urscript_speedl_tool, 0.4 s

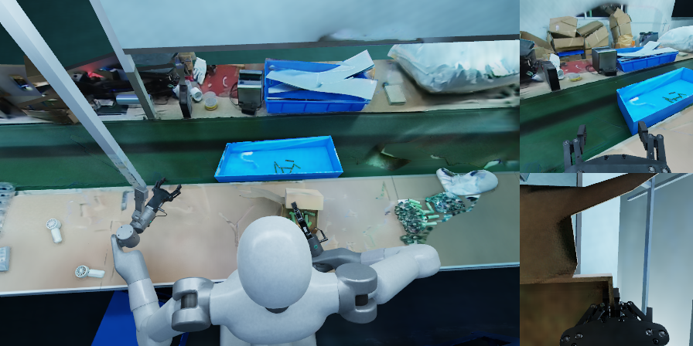R 132 1101 458, -42 -49 76, -7 -82 -57, 5. L -357 1138 565, 44 12 89, 90 -6 -43, 70. Camera 1332, 0 88 48, 100 0 0

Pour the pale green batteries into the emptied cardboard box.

speedl(in_tool([0.007, 0.005, -0.014, -0.09, -0.01, -0.06]), a=5) # right
rq_move(255) # right
speedl(in_tool([0.000, 0.000, 0.000, 0.00, 0.00, 0.00]), a=5) # left
rq_move(0) # left
